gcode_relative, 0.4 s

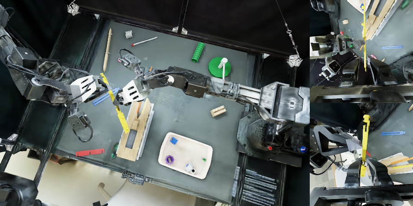R -69 129 289, -37 73 -58, 59 -29 -75, 10. L -46 168 313, 35 -49 -80, -37 71 -60, 22. Camera -204 -40 936, 24 7 -97, 26 -97 0

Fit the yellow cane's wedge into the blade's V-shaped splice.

T1 G91 G1 X0.0 Y0.0 Z0.0 A0.0 B0.0 C0.0 S0.0
T2 G91 G1 X2.0 Y-3.0 Z-5.0 A0.0 B0.0 C0.0 S21.3
